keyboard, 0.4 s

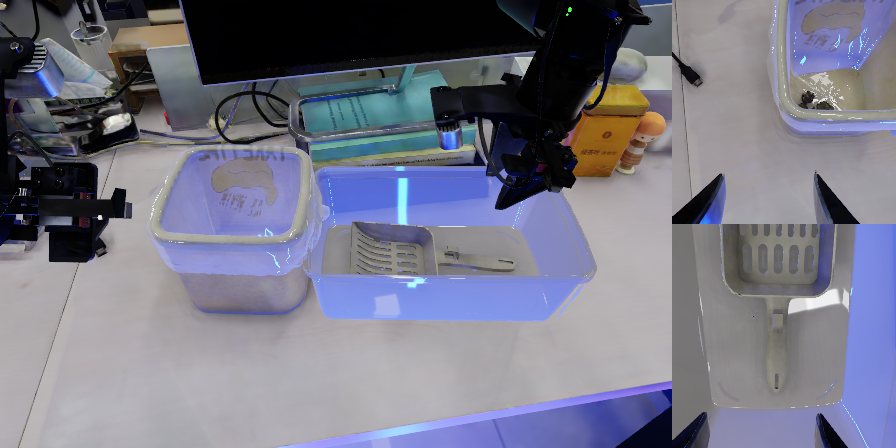R 168 311 363, -19 98 3, 5 -2 100, 46. L -211 234 241, 3 74 67, 100 0 -4, 45. Camera 473, -2 71 70, 100 2 0

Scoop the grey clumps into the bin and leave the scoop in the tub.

L> x1
